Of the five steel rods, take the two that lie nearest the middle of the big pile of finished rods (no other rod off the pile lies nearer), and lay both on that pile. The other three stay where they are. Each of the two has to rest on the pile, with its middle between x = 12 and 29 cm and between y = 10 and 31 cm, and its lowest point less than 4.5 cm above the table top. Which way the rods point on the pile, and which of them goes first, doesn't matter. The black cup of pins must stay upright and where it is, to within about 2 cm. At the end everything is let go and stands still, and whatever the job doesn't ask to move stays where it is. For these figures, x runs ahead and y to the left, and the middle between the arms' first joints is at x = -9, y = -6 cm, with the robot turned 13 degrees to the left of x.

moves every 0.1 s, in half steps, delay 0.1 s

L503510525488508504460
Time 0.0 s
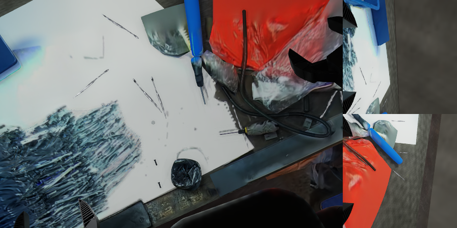C577 R564725342450557565579499562094e611713229 L448721266480522595598498521095e486679132

L504522549475518509460
L503512564473522513460e383566524
L502510565473522513460e371578543
L506510565473524513464
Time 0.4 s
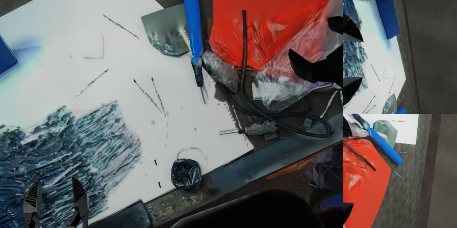C577 R564725342450557565579499562094e611713229 L449728274489540591599506510054e473688136

L502508565473522513474
L504510566473522513486
L504508566476522512495
L504510566476524512500
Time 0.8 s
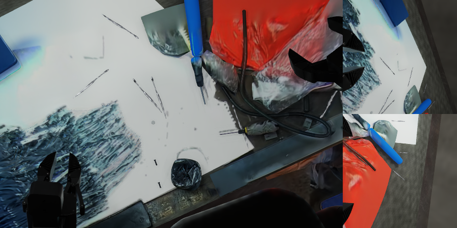C577 R564725342450557565579499562094e611713229 L451733285499559581599514492024e451705156

L500516565473522513500
L499516562473522513500
L501516563471522512500
L500520560471522512500
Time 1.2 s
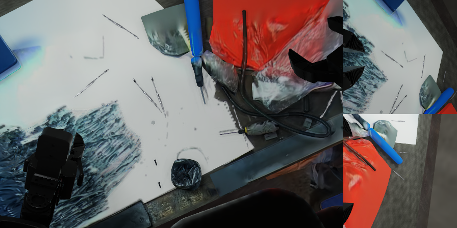C577 R564725342450557565579499562094e611713229 L452738296506574567595517473023e433710186

L487526559466522514500e374394659
L483528564463522517500e398386668
L475526568462522519500e435388662
L479526563467522517500
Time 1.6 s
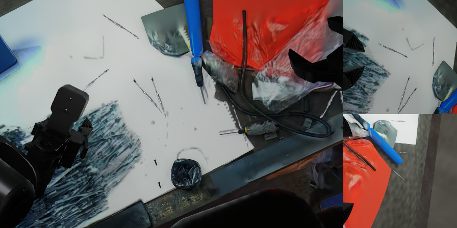C577 R564725342450557565579499562094e611713229 L454745305510588547588515455023e416696213

L492526553471522514500
L498528549471520514500
L497528551471520514500e522404617
L496528548471520514500e533402610
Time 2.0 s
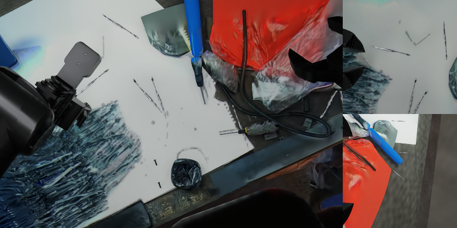C577 R564725342450557565579499562094e611713229 L454752315508597524578509438023e415680237

L486524542474518516500
L487516532483512510500
L490514524489508506500
L491514522493506506500
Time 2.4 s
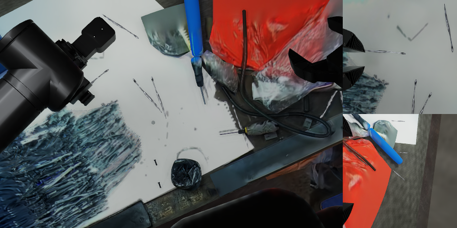C577 R564725342450557565579499562094e611713229 L454756322504600507570503429023e423666254

L499514519494504504500
L499510514494502504500e525480525
L499508514497504503500e523480522
L495506517497504503500
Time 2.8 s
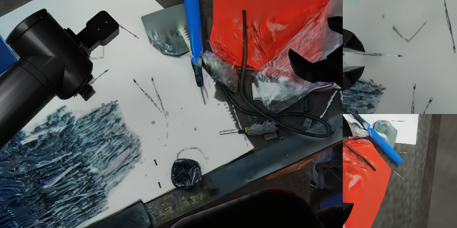C577 R564725342450557565579499562094e611713229 L454759325502600503568501427023e428664259

L497508514
L499508513497502503500
L499504508
L500502506
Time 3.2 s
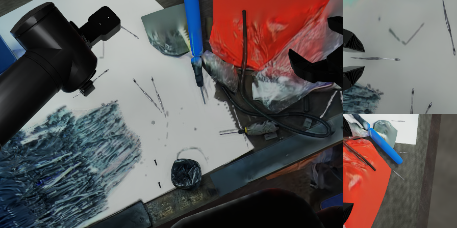C577 R564725342450557565579499562094e611713229 L453761327500600500567500426023e432662262

L499498504
hold
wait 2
L505502504
L508508507
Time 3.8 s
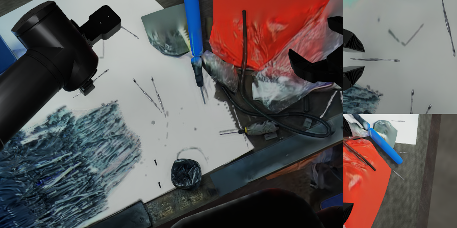C577 R564725342450557565579499562094e611713229 L453761328500600500567500426023e433662263

L509508506
L507512503
L507512505
L506512502
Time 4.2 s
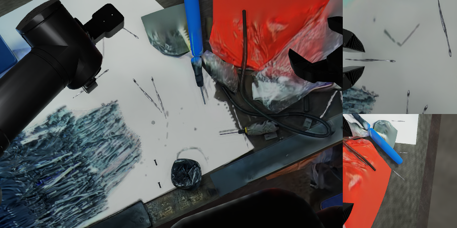C577 R564725342450557565579499562094e611713229 L454762329500600500567500426023e435663264

L506512502
L507514503
L507512503
L506514502500502500500
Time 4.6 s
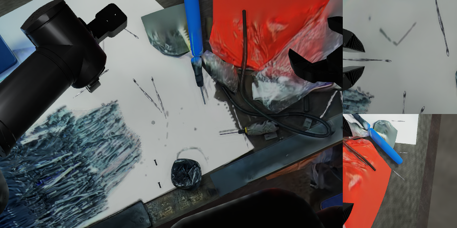C577 R564725342450557565579499562094e611713229 L456764330500600500567500426023e437664264

L504514501
L504514500
L504514501
L504516501
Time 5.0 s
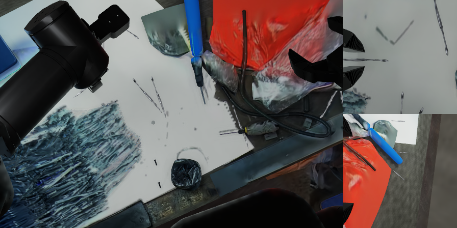C577 R564725342450557565579499562094e611713229 L456766331500600501566501425023e438666265

L503514499
L501512496
L501510498
L501512498
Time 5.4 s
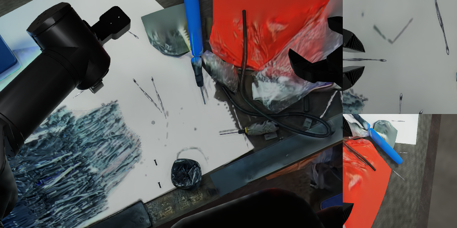C577 R564725342450557565579499562094e611713229 L457768331500600500566500425023e439667265

L500512500
L500512500
L501514498
L500500500
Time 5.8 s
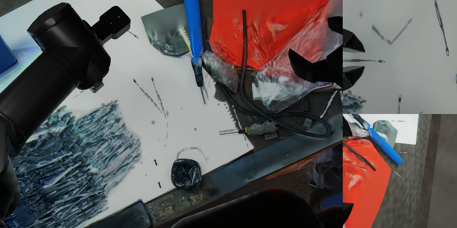C577 R564725342450557565579499562094e611713229 L457769332500600500566500425023e440667265

hold
L500500500
hold
hold
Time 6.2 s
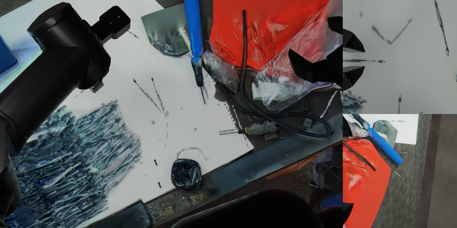C577 R564725342450557565579499562094e611713229 L457769332500600500566500425023e440667265

L500500500500500500477
L500500500500500500477
L500500500500500500485
hold
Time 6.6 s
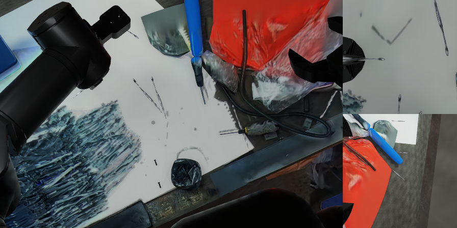C577 R564725342450557565579499562094e611713229 L457768332500600500566500425004e440667265

hold
hold
L492464482
L484424465
L475426460502484501496
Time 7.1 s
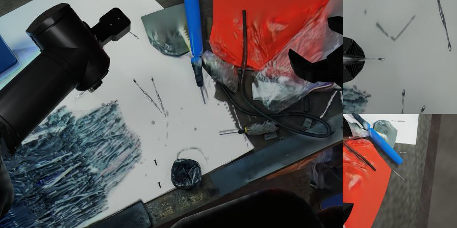C577 R564725342450557565579499562094e611713229 L456765328500600499566499425004e436666264

L478450457503470499496
L484474444501464498496
L480482442501462498496
L484490438500462496496e460514460
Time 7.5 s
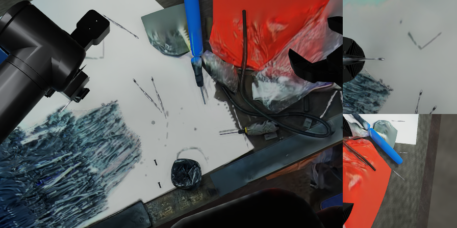C577 R564725342450557565579499562094e611713229 L451755319498600501580502441004e426665257

L471490437499460497496
L464494434499456497496
L462500427499454497496e439504431
L462508427498454499496e436490423
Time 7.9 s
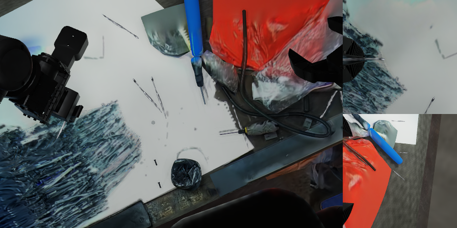C577 R564725342450557565579499562094e611713229 L447753307500600501593500464004e418669248

L460510428497458503496
L471512437499462502496
L474516440500464500496
L487514458499478497496
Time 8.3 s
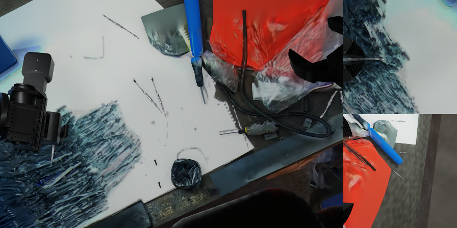C577 R564725342450557565579499562094e611713229 L440755294499600501600501494004e407668233

L490514466498480499496
L490514470498474499496
L487514467498476499496
L491516475500484500496
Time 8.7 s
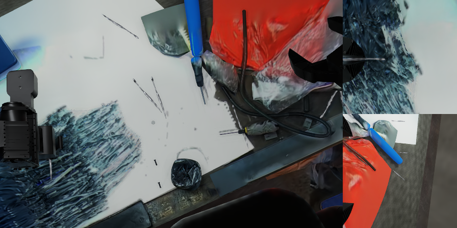C577 R564725342450557565579499562094e611713229 L437757288500600500599500511004e404669224

L497518481500490500496
L497516486500492500496
L496512490500492500496
L494512489498492499496
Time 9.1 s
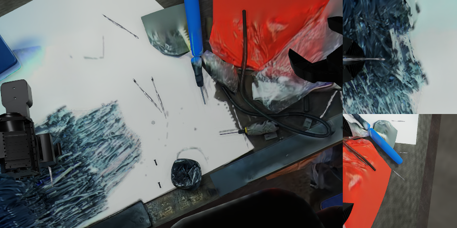C577 R564725342450557565579499562094e611713229 L437760285500600500598500519004e403670220

L496512490498494499496
L496514490500494500496
L495510491
L499504493
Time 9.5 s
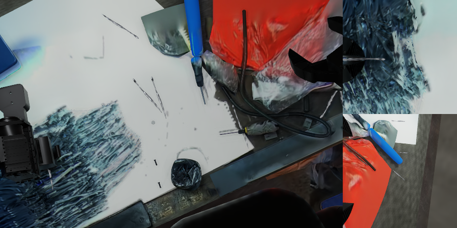C577 R564725342450557565579499562094e611713229 L436762283500600500597500523004e402670218

hold
hold
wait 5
L500500500500498500519
L500500500500498500519
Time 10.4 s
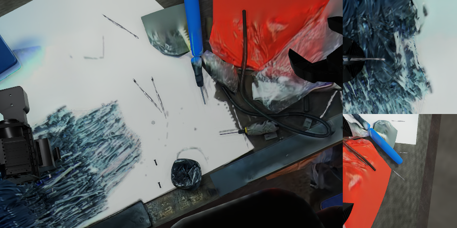C577 R564725342450557565579499562094e611713229 L436763283500600500597500523005e402671218

L500496500500500500516
L500494500500500500507
L523472518500496500500
L546450536500492500500
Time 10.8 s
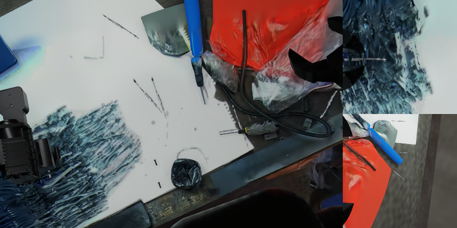C577 R564725342450557565579499562094e611713229 L436762283499600499597501525022e403671218

L564456549503490499500
L563474547503488499500
L558486538501488498500
L557490540501488498500
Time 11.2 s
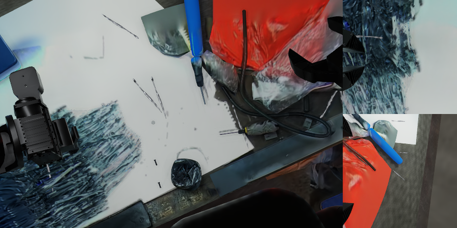C577 R564725342450557565579499562094e611713229 L447755291499600500594501533022e405672225

L561494542500488500500
L558498538500490500500
L558500538501490498500e525496551
L559500541501488498500e528490554
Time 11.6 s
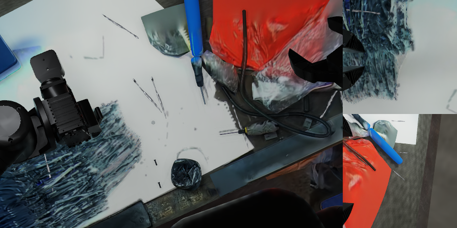C577 R564725342450557565579499562094e611713229 L458754299500600500591500542022e410674233

L555498541500490500500
L555502539499490502500
L557506540499488502500
L559506536500490500500e540496551
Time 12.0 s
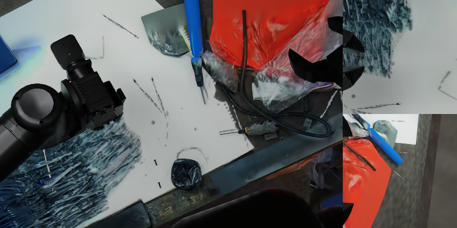C577 R564725342450557565579499562094e611713229 L470754307499600500587500549022e416674243

L556510538501488498500e541492549
L552508542502486501500
L550508537500488500500
L535506520498494499500
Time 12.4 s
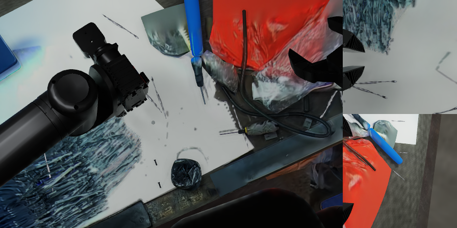C577 R564725342450557565579499562094e611713229 L481756315500600501582500557022e425675252

L524510516500494500500
L523512518500492500500e525492523
L526512515500494500500e525490525
L517506516501496503500
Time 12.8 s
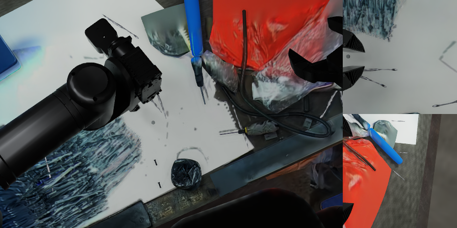C577 R564725342450557565579499562094e611713229 L486759318500600500579500561022e430675256

L514506512500496500500
L515506510500496500500
L513506510
L516506509500498500500
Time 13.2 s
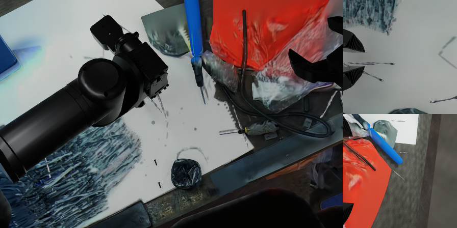C577 R564725342450557565579499562094e611713229 L489760320500600500577500564022e433675259

L512506507500496500500
L510506506
L507502503
L504500501
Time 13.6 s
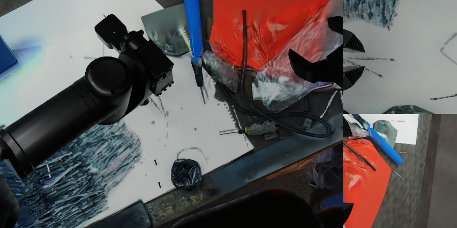C577 R564725342450557565579499562094e611713229 L491761321499600500576500565022e436676260

hold
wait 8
L497504503
L493508506
L493508506
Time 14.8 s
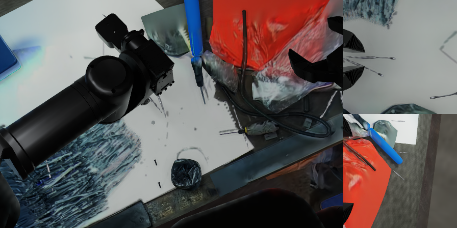C577 R564725342450557565579499562094e611713229 L491761322500600500576500565022e436676260

L494508504
L493510506
L491510505498502499500
L492510503
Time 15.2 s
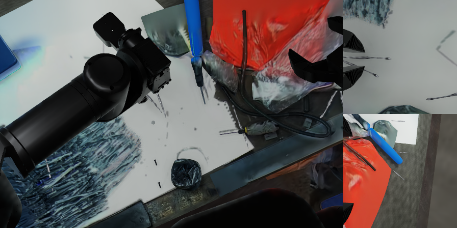C577 R564725342450557565579499562094e611713229 L489763323500600500576500565022e437676260

L491510505
L494508504
L497510503
L497512503500502500500
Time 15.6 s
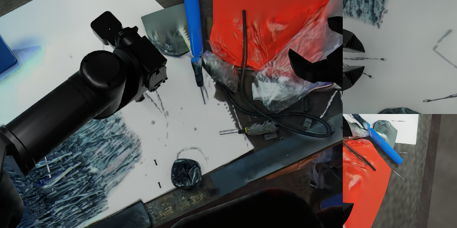C577 R564725342450557565579499562094e611713229 L488764324500600500576500565022e437677261

L495512502
L495512502
L497514501
L497512501
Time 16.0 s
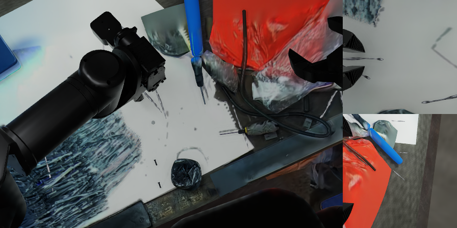C577 R564725342450557565579499562094e611713229 L487767325500600500577500564022e438677261

L497510501
L498510499
L499510497
L498510499
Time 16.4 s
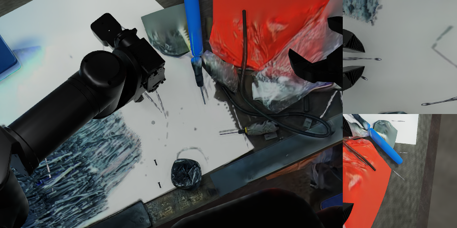C577 R564725342450557565579499562094e611713229 L487769325500600500577500564022e439678261

L500500500
L500500500
hold
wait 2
L498500499500500500477
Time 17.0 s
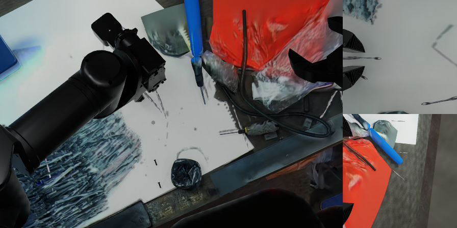C577 R564725342450557565579499562094e611713229 L488769325500600500577500564022e439678261

L498500499500500500477
L498500499500500500485
hold
hold
